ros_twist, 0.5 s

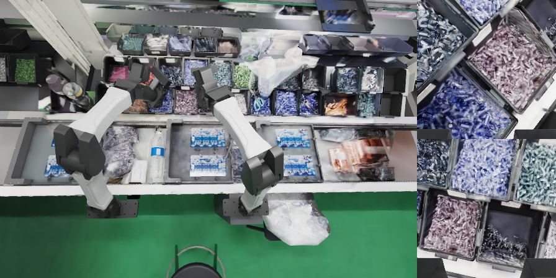R 422 -97 254, 58 11 -80, 19 -98 0, 24. L 448 108 188, 37 -41 -83, -74 -67 1, 15. Camera 36 -67 956, 31 -6 -95, -1 -100 6

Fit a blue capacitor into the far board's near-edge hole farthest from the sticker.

right_twist: {linear: {x: 0.000, y: 0.000, z: 0.000}, angular: {x: 0.00, y: 0.00, z: 0.00}}
right_gripper: {position: 0.024}
left_twist: {linear: {x: 0.010, y: 0.010, z: -0.029}, angular: {x: -0.08, y: -0.06, z: -0.30}}
left_gripper: {position: 0.015}
